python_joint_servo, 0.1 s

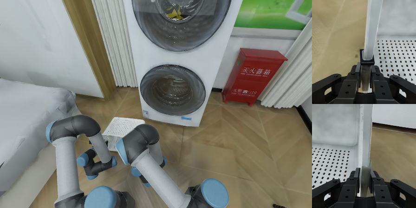R joints -138 -15 115 -236 -130 29, 424 94 131, 83 -12 -54, -11 -99 5, 12. L joints -161 -14 121 -245 -118 21, 490 439 127, 77 -23 -60, -26 -96 3, 11. Camera -110 -4 1231, 68 -2 -73, -6 -100 -3
right.servo_j([-2.413, -0.254, 2.002, -4.112, -2.270, 0.510])
right.gripper.move(0.012)
left.servo_j([-2.810, -0.242, 2.113, -4.269, -2.053, 0.361])
left.gripper.move(0.011)

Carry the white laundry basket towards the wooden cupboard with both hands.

right.servo_j([-2.412, -0.251, 2.003, -4.108, -2.269, 0.508])
right.gripper.move(0.000)
left.servo_j([-2.811, -0.236, 2.110, -4.273, -2.058, 0.360])
left.gripper.move(0.000)
